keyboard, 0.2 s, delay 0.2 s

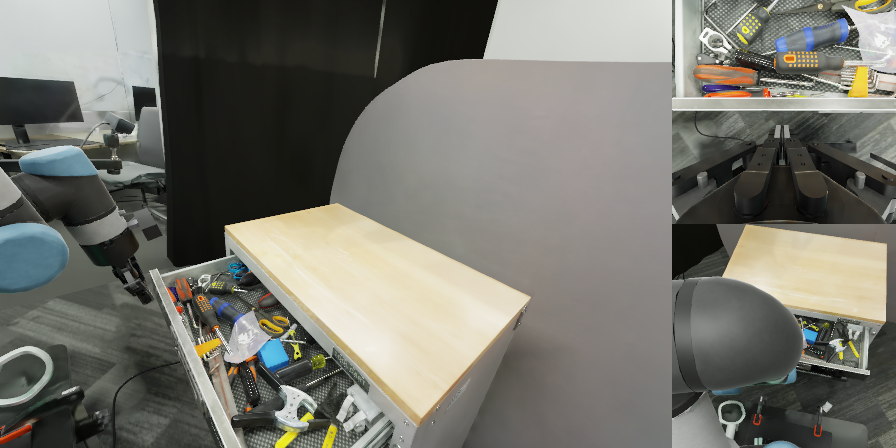R -360 403 472, 18 97 16, 65 0 -76, 1. Camera 383, 4 40 91, 100 -9 0

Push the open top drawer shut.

> d1 f11 w1 x1
